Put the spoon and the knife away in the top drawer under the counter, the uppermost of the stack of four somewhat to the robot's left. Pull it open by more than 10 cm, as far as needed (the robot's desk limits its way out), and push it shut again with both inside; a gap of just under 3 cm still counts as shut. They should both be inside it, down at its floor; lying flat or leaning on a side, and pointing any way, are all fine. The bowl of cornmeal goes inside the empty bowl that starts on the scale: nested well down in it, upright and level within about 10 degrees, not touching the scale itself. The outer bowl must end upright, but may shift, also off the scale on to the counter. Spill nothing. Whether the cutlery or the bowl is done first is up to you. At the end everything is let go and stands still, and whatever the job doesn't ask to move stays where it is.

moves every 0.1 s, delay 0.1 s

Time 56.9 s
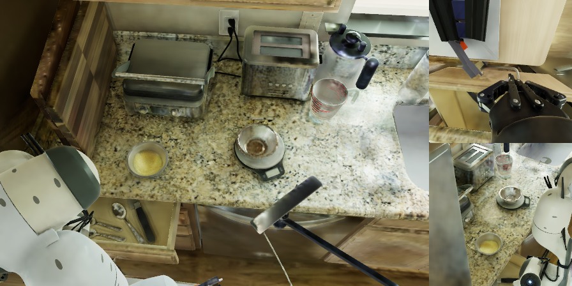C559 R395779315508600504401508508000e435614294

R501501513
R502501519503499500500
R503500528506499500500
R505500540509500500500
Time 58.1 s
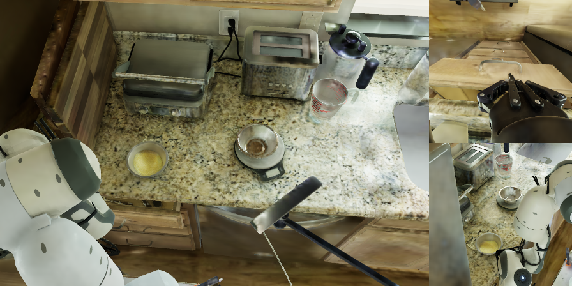C559 R400780350508594534400505508001e432619302

R503500522507500500500
R502500512504500499500
R500500506
R499499502
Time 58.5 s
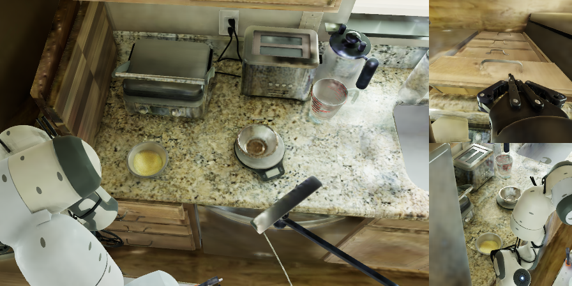C559 R401780357508591541400505508001e431621303

R499499502
R499499502
R499499502
R499499502
R500500502
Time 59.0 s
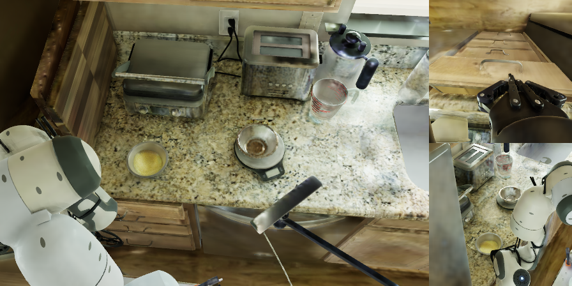C559 R401780357508591541400505508001e431621303

R500500502
hold
R501491495498502501500
R503483488496504501500
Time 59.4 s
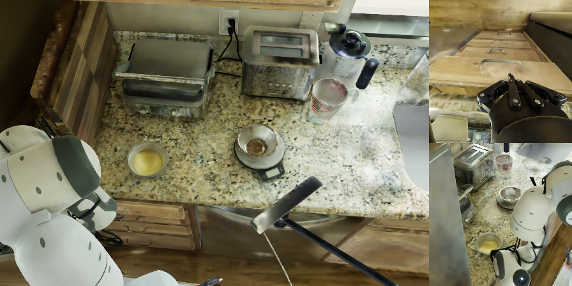C559 R401779357508591541401505509001e432620302

R506472479493505501500
R508469473491506500500
R510469481491502499500
R512471489493497497500
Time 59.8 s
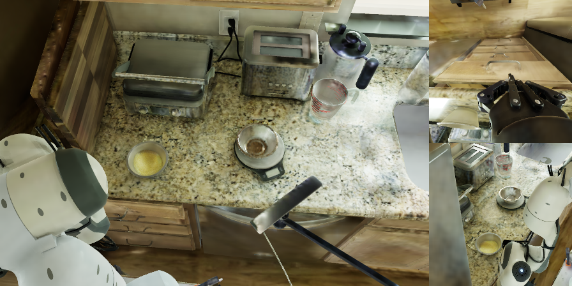C559 R402768351510594532401505515001e439613292

R518474503494491494514
R521475512494485491512
R525473523494480488521
R527473527495477487512
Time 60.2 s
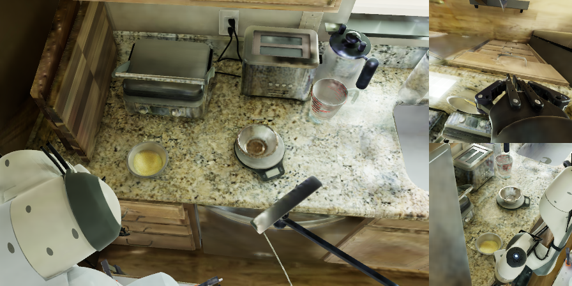C559 R410757354515595527401517497013e446608280

R527473528495477487521
R528474526495477487514
R526475521495480488512
R523477516496483488505
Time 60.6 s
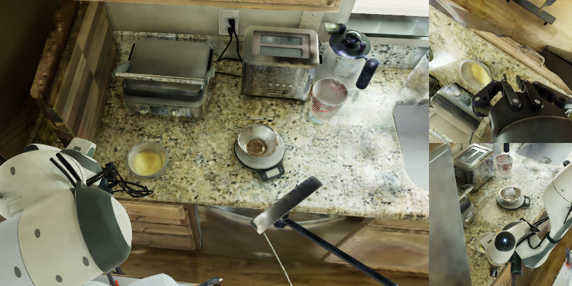C559 R421745366525593528414534463033e450606275

R519482509496486489500
R516485507497488490500
R513490504497492493500
R510492502498495495500
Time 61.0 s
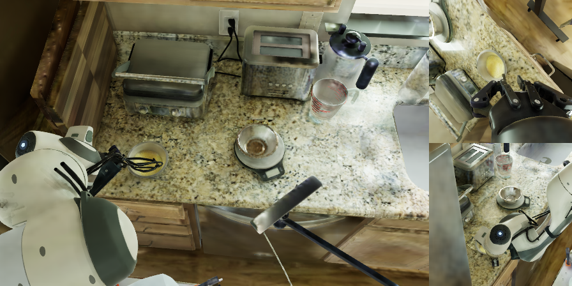C559 R429738371533590529429544445036e452606272

R504497500499497498500
hold
R500502498
hold
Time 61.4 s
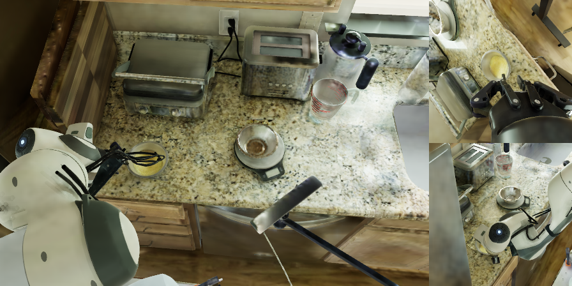C559 R430736371535589529432545442036e453606271

hold
hold
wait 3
R504509502
R507517504
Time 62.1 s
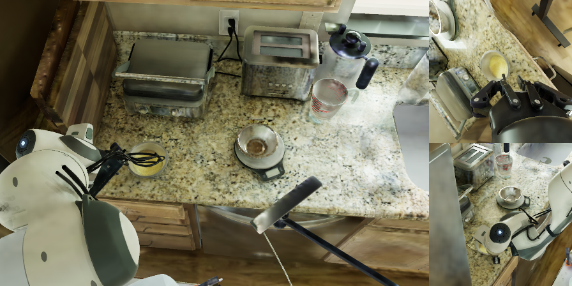C559 R431736371535589529432545442036e453606272

R509526507
R509527508
R507521508
R505516506
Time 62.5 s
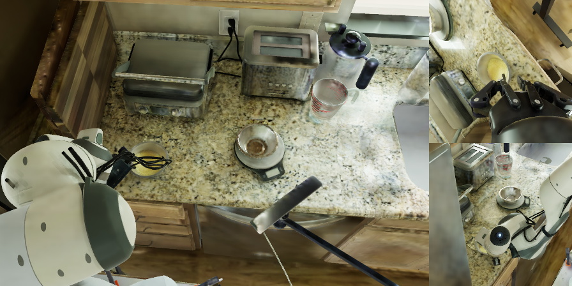C559 R434746373535589529432545442036e450607279

R501506503500500500464
R500502501500500500464
R500499501500500500466
R500500501500500500476
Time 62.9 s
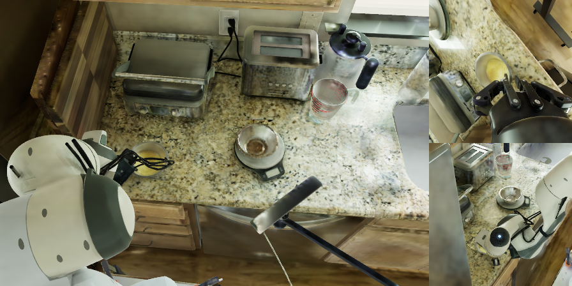C559 R435749374535589529432545442019e449608282

R500500501500500500486
R500500500500500500492
R500500500500500500492
R500500501500500500492
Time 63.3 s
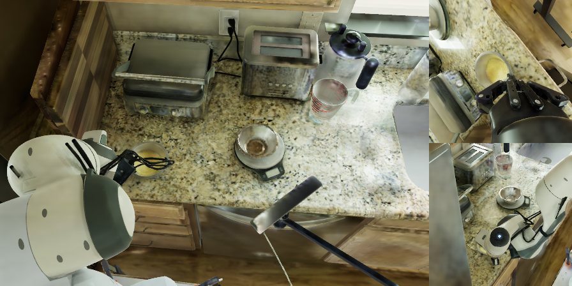C559 R435749374535589529432545442008e450608281

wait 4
R500487500
R500473500
R500467499
R499474496
R499491496
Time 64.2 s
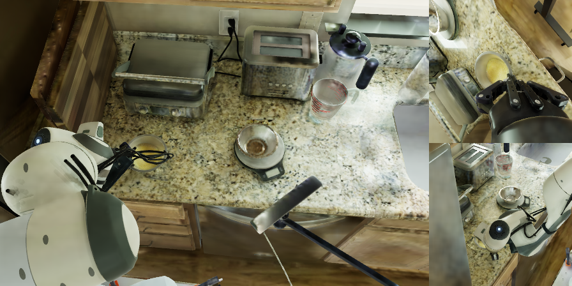C559 R435739375534589530432545442008e452606275

R500497498
hold
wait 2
R509497503500504499492
R518494507500507499492
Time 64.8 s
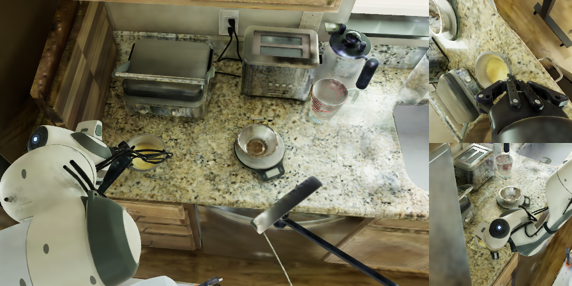C559 R436737374535589529432545443008e453606273

R532489515500511500492
R540488518500514500492
R546487520500516499492
R545487519500516499492
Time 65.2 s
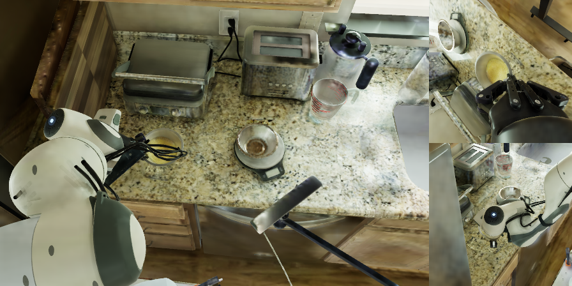C559 R450733380540589522423546456008e454606274

R546489518500515500492
R548490517500514500492
R549492515499513499492
R548493514499512499492
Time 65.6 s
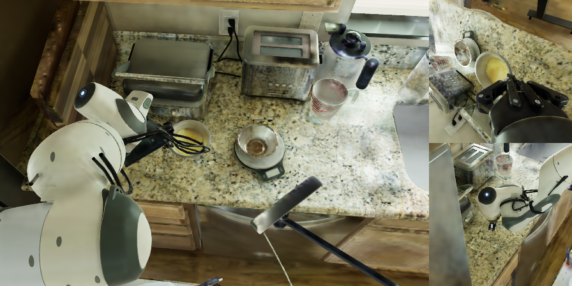C559 R470728387544589513415546475008e456607279

R549494513500511500492
R551496512500511500492
R552497511500510499492
R550497512500510499492
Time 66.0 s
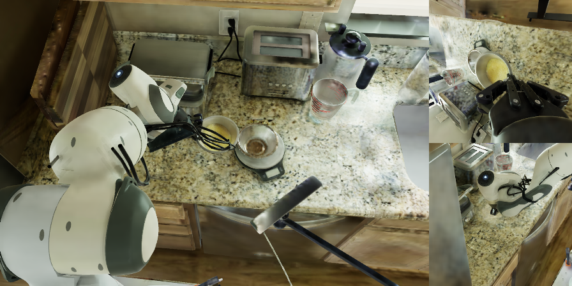C559 R491726392546588505412547489008e457608285

R548497511500509499492
R548497510499509500492
R540498509499508500492
R534498509500506500492
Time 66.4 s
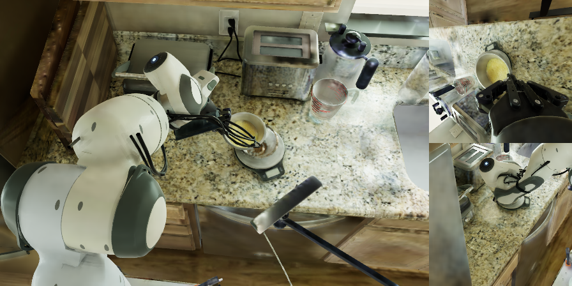C559 R511725396547588499412547502008e459611293

R523498506500504499492
R517499503500503500492
R507500502
R502500501
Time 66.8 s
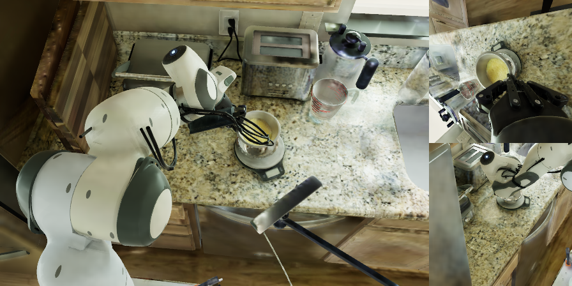C559 R520725398547588496412548507008e461613297

hold
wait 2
R500509500
R500518500
R501526501
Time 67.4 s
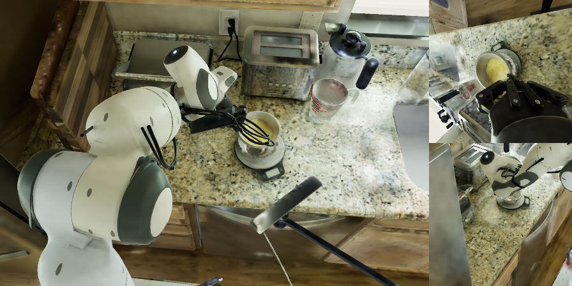C559 R520726398547588495412547507008e461614298

R502526502
R502521501
R501518501
R501509501
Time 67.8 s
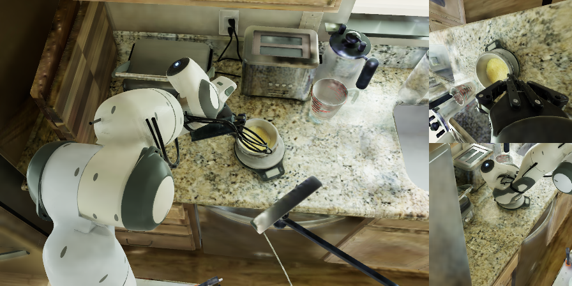C559 R520736398547588495412547507008e461616303

R502502501
R502498500500500499521
R501499500500500499521
R500500500500500500521
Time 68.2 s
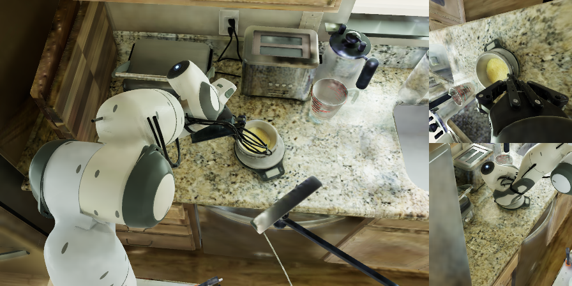C559 R521738398548588496412548507009e461617304

R499500500500500500518
R500500500500500500509
hold
hold
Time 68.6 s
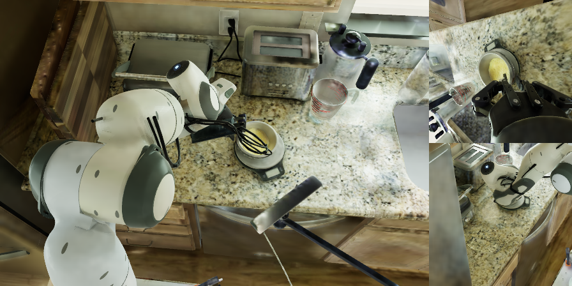C559 R521738398548588496412548507029e461617304

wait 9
R496491500
R492481501
R487467501
R485462501
R486465500
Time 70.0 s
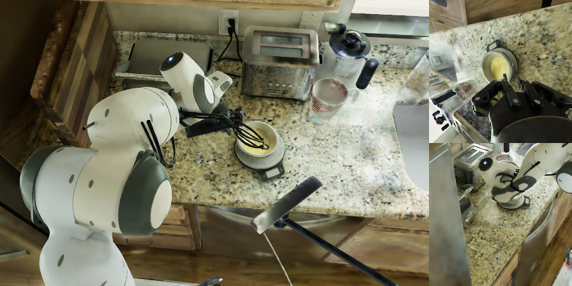C559 R517729399548588496413548507029e460614300

R488471500
R492480500
R494485500
R497492500
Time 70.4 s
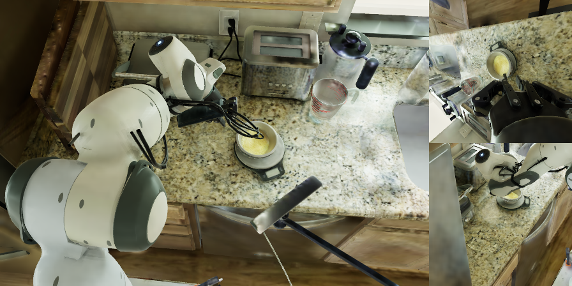C559 R513718399548588496413548507029e459612294

R498497500
hold
hold
hold
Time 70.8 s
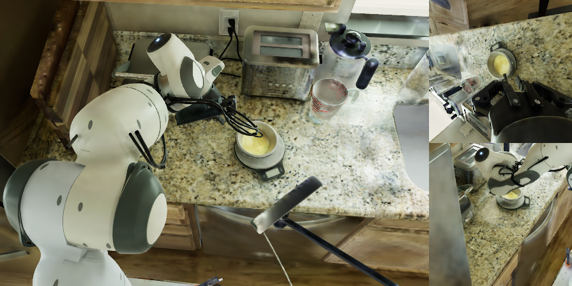C559 R512716399548588496413548507029e459611293

hold
hold
hold
hold
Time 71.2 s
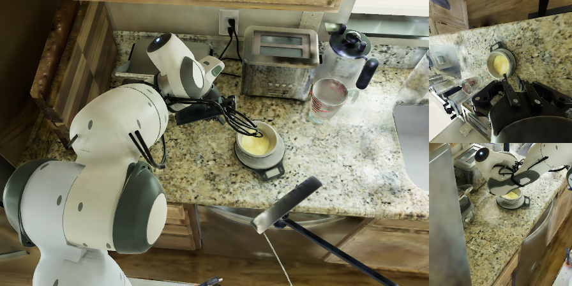C559 R512716399548588496413548507029e459611293

hold
hold
hold
hold
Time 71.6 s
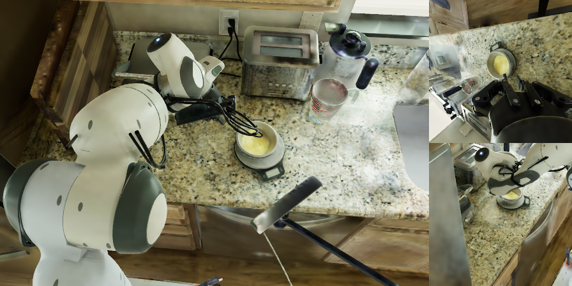C559 R512716399548588496413548507029e459611293

hold
hold
hold
hold
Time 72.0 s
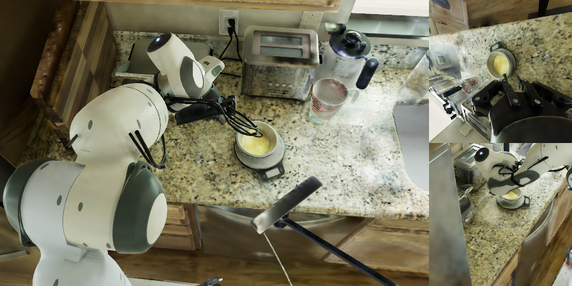C559 R512716399548588496413548507029e459611293

done
